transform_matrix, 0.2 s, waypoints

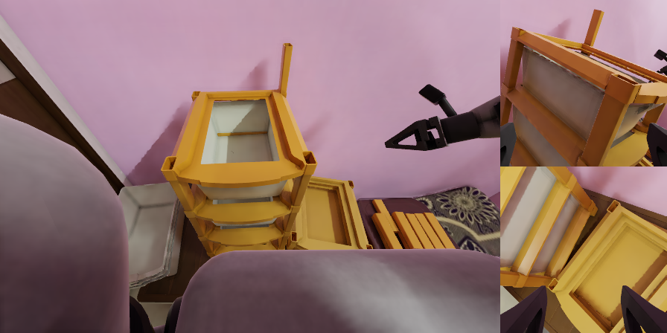R 422 -311 426, 39 61 -69, 48 -77 -41, 52. L 239 333 475, 73 -67 14, -67 -68 29, 89. Base. Camera 64 59 721, 69 1 -72, 0 -100 -1
right matrix: 0.782 0.482 0.394 0.422 0.169 -0.774 0.611 -0.311 0.600 -0.411 -0.687 0.426; gripper: 0.052
left matrix: 0.098 -0.674 0.732 0.239 0.309 -0.679 -0.666 0.333 0.946 0.291 0.142 0.475; gripper: 0.089
base: 0.000 0.000 0.000

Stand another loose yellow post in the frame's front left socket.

right matrix: 0.865 0.356 0.354 0.414 0.158 -0.862 0.482 -0.338 0.476 -0.361 -0.802 0.379
left matrix: 0.101 -0.671 0.734 0.239 0.302 -0.683 -0.666 0.334 0.948 0.289 0.133 0.475; gripper: 0.090
base: 0.000 0.000 0.001
